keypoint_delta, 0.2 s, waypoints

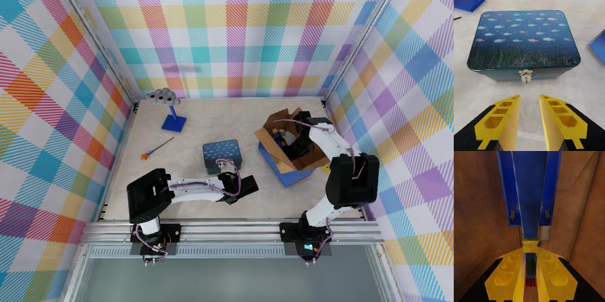R 257 759 404, -20 98 0, 87 18 45, 12. L -12 786 331, -8 71 70, 99 -2 14, 28. Camera 850, -1 86 51, 100 2 0

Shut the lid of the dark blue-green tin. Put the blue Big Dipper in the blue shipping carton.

R495521501506500490485498478 L497502500500500500491498499
